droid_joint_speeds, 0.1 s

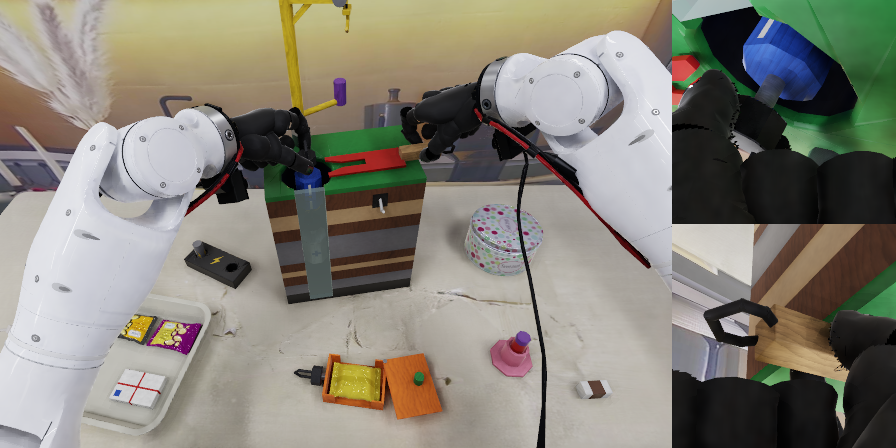R joints -43 -57 61 -87 -36 -12 53, 584 -130 291, -5 42 -90, -99 -14 -1, 15, tips -26 -131 204, -15 -145 199, -30 -119 117, -5 -123 123, 0 -119 94. L joints 58 -73 -70 -100 40 15 -47, 565 41 299, 9 -80 -59, 99 14 -3, 24, tips -3 122 219, 1 150 206, -11 112 130, -3 124 111, 16 121 105. Camera 71 -10 673, 69 2 -72, -2 -100 -4

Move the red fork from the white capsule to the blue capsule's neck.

[0.08, -0.29, -0.15, -0.04, -0.11, 0.38, 0.17, 1.00, 0.000, 0.000, 0.000, 0.000, 0.000, 0.000, 0.000, 0.000, 0.000, 0.000, 0.000, 0.000, 0.000, 0.000, 0.000, 0.00, 0.00, -0.01, 0.01, -0.01, -0.01, 0.01, 1.00, 0.000, 0.000, 0.000, 0.000, 0.000, 0.000, 0.000, 0.000, 0.000, 0.000, 0.000, 0.000, 0.000, 0.000, 0.000]
